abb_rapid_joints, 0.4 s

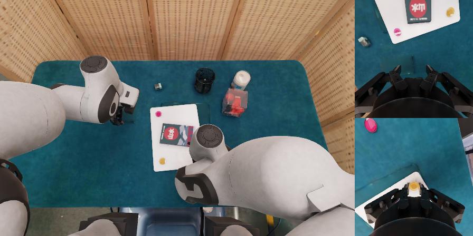R joints 25 6 0 -165 0 171 94, 312 -103 33, 0 0 -100, -92 40 0, 27. L joints -2 8 -3 -142 1 150 50, 473 207 106, 0 0 -100, -98 18 1, 74. Camera 159 -22 860, 37 1 -93, 4 -100 0
T_ROB_R: MoveAbsJ [25.2,6.4,-0.3,-164.9,0.1,171.5,93.8], vmax, fine, tool0;
T_ROB_R: g_MoveTo 26.8;
T_ROB_L: MoveAbsJ [-1.6,8.1,-3.2,-142.1,0.7,149.9,49.7], vmax, fine, tool0;
T_ROB_L: g_MoveTo 74.1;

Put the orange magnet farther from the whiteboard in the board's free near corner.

T_ROB_R: MoveAbsJ [25.2,9.3,0.0,-163.0,0.8,172.0,94.7], vmax, fine, tool0;
T_ROB_R: g_MoveTo 0.0;
T_ROB_L: g_MoveTo 74.3;
